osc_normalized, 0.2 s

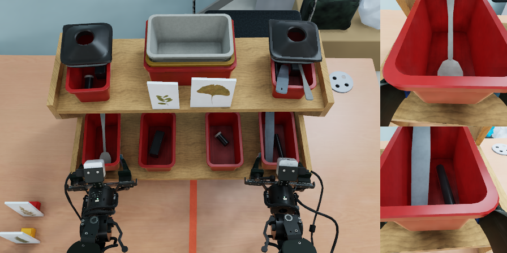R 369 -220 145, 96 -6 -28, -6 -100 -1, 74. L 365 216 144, 95 8 -29, 8 -100 0, 73. Camera 25 -3 1019, 45 0 -90, 0 -100 0

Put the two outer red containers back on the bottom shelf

[0.000, -0.001, -0.076, 0.000, 0.002, -0.001, -0.18, 0.000, 0.001, -0.074, 0.001, -0.001, 0.003, -0.18]
